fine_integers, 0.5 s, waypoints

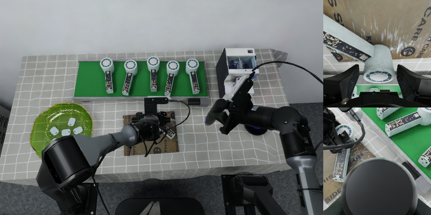R 227 -189 241, 44 54 -72, 77 -64 -1, 37. L 283 20 55, 50 -2 -87, 4 100 0, 67. Camera -9 7 857, 38 -3 -92, -5 -100 1
22748,-18900,24137,-23965,-11159,-9697,3656,28334,2040,5516,482,26209,-129,6690

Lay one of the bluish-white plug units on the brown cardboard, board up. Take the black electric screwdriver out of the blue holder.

22853,-18871,24154,-23944,-11143,-9736,0,30715,3785,10345,411,26292,-131,6834
